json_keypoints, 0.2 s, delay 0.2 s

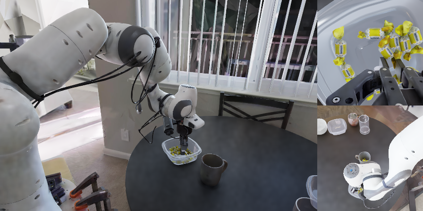R 650 155 18, -1 0 -100, 56 83 -1, 17. Camera 55 -484 660, 52 75 -42, 83 -56 2
{"arm": {"points": [651.1, 155.5, 137.6, 639.6, 140.0, 17.8, 660.4, 170.5, 17.5]}}

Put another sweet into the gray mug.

{"arm": {"points": [651.6, 151.0, 180.6, 645.4, 141.5, 60.7, 656.8, 158.3, 60.5]}}
